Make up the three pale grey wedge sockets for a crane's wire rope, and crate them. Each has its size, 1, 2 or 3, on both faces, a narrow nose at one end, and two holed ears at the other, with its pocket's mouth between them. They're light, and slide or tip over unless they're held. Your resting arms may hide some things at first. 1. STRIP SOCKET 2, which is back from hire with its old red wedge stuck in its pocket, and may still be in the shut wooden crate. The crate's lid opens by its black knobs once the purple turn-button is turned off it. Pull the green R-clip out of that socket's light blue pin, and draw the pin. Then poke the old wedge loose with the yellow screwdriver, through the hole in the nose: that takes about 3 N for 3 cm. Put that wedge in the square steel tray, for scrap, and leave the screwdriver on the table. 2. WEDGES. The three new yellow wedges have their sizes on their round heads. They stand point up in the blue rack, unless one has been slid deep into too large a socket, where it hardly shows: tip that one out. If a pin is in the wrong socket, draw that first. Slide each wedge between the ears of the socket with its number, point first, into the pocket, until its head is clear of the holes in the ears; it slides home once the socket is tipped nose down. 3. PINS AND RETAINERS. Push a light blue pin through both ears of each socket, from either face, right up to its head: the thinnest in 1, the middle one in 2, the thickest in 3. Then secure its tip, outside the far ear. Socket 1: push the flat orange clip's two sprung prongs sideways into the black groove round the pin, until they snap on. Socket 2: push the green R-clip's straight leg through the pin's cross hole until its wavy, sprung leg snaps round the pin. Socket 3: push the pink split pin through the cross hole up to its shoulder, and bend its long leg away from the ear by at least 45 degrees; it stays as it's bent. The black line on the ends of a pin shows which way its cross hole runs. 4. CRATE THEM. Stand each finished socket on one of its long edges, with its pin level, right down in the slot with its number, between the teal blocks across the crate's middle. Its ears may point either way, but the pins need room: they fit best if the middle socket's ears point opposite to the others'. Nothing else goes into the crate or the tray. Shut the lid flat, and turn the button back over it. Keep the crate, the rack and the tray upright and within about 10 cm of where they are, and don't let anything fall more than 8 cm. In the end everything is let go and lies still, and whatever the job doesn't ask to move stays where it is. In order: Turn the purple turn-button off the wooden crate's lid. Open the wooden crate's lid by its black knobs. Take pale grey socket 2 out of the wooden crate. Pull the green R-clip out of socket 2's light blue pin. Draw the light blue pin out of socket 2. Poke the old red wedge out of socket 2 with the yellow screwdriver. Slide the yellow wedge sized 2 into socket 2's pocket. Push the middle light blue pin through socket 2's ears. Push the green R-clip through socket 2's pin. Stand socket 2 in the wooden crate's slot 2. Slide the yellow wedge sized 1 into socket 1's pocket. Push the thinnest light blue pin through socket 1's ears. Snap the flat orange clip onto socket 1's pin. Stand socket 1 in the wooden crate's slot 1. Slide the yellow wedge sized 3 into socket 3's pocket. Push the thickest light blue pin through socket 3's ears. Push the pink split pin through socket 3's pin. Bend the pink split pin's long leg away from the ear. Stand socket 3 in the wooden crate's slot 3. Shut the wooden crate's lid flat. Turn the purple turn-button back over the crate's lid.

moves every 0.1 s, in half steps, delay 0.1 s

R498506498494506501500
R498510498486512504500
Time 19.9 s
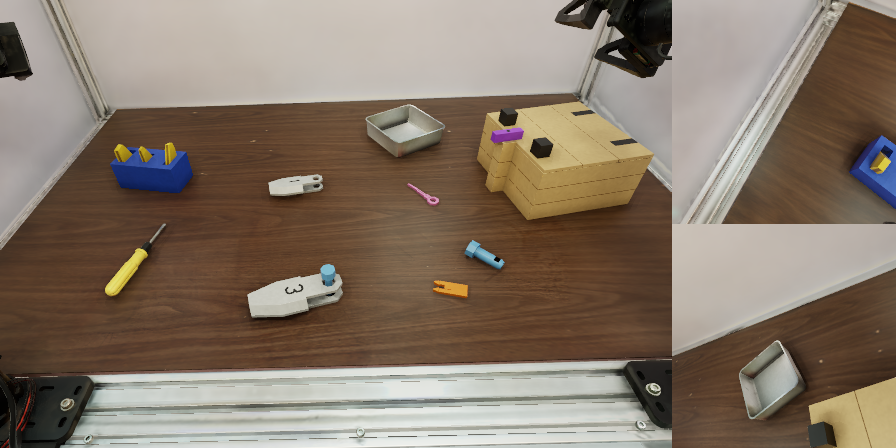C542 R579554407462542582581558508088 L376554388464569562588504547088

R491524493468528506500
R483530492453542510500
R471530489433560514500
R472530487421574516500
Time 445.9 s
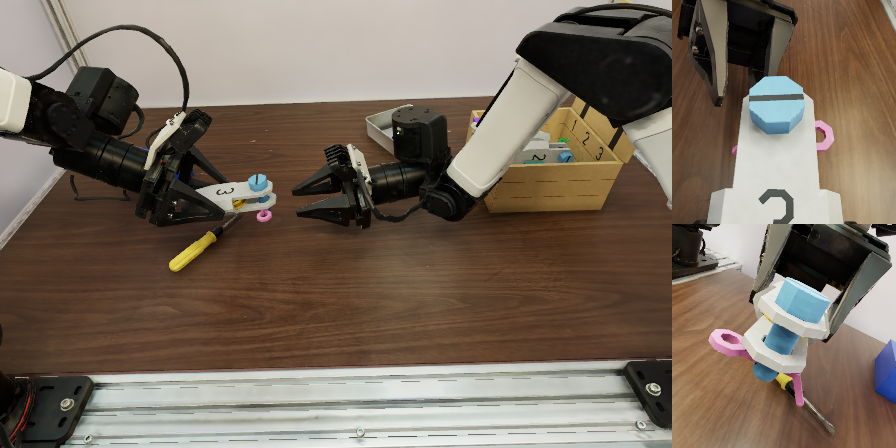C542 R479597371402511484481459589036 L458590366587549499502496400055

R589498503527548438500 L588518564463470496490
R597508502532546428500 L601518568459464495490
R602524498530542418500 L609514571457460493490
R602542492529534410500 L617508566454460489490
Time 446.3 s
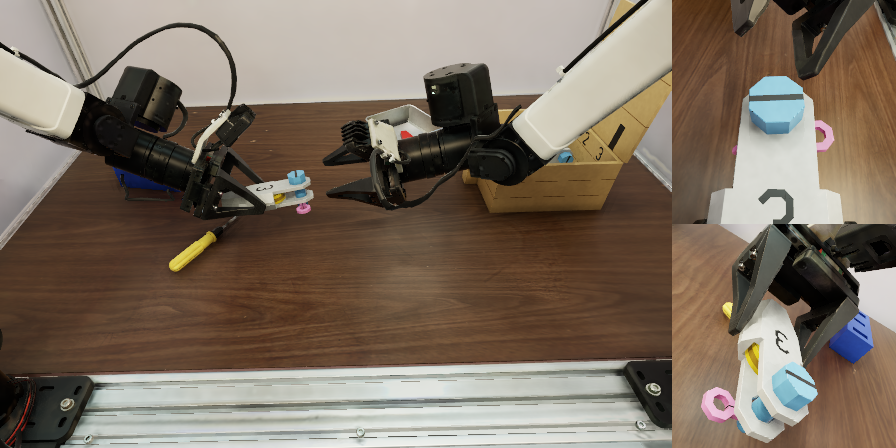C542 R491585371405530509491447584043 L471593371588547495508475403055

R607556489527530404500 L622502562454458485490
R607560489522524403500 L619498552455460481490
R604550491523520405500 L616494544455460479490
R590530497522512413500 L605488538459462479490
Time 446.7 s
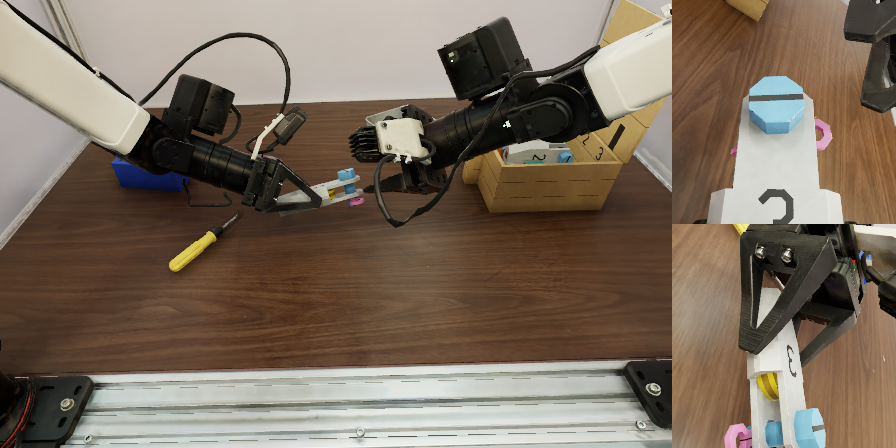C542 R504585369423558528482439577043 L489596373591541494517450415055

R582514498523508421500 L599484534463464476490
R572508497520504431500 L590478527467468476490
R564506496517502440500 L587478524469470474490
R550506496514500450500 L577478519473472475490
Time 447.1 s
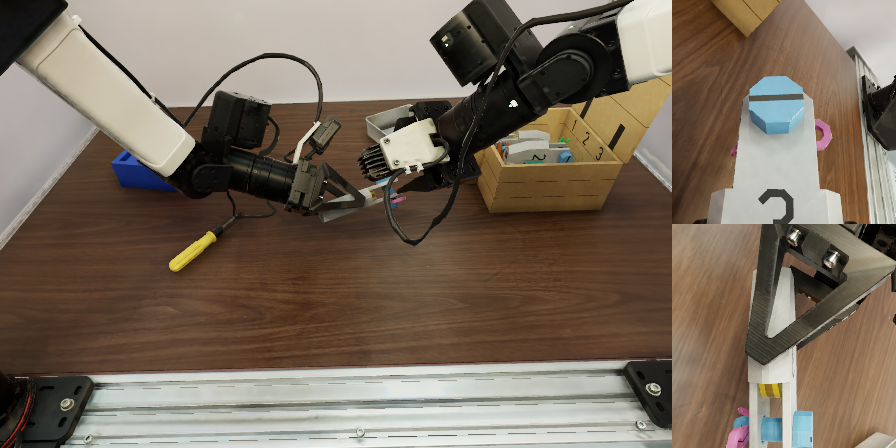C542 R514584369445575538464439570043 L503598372594534493520430431055

R542504499511500458500 L571478518477474477490
R528502501508502469500 L553476522485476480490
R520500502505502477500 L540474527492478483490
R510498503502502486500 L524474535500478486490
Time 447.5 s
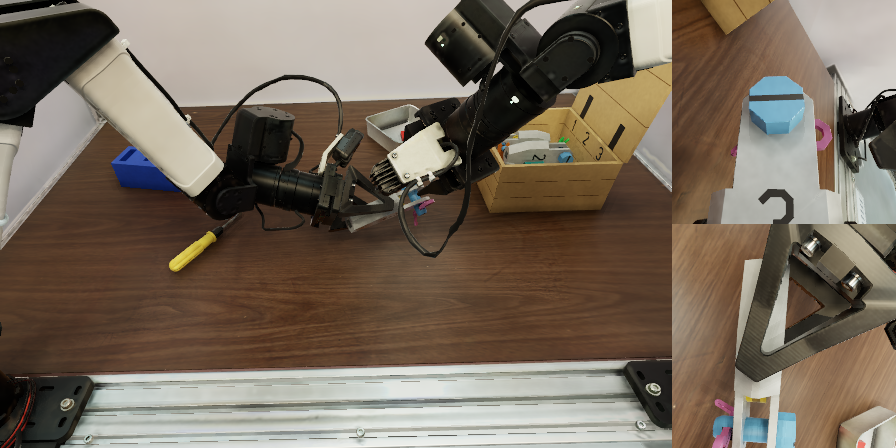C542 R519585368458581541454442567043 L512599369596527491518418445055

R504498502503502490500 L516474536507480487490
R500498502501500492500 L513478537511480491490
R498496502501500494500 L512482535513482490490
R496498502 L512484533513482492490
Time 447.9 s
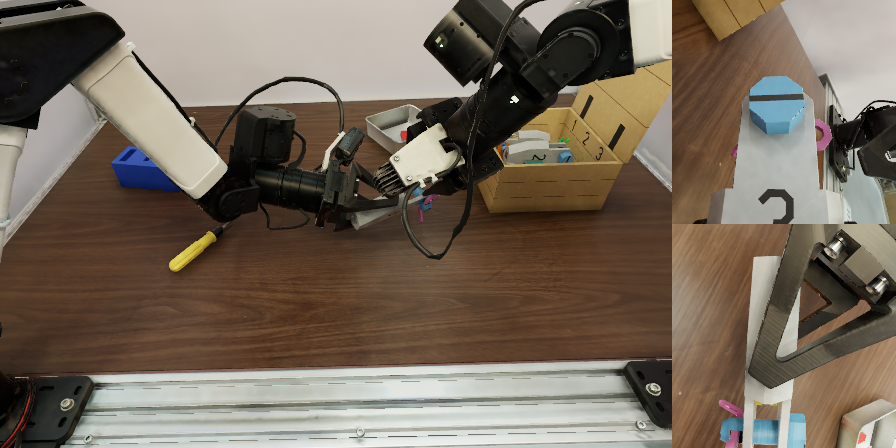C542 R521585368461582542452443567043 L513598369597525493517416449055

R498504502 L512484533513484492490
R502512500 L510486529511484493490
R502514500 L507486525509488495490
R500512500 L504490518507490495490
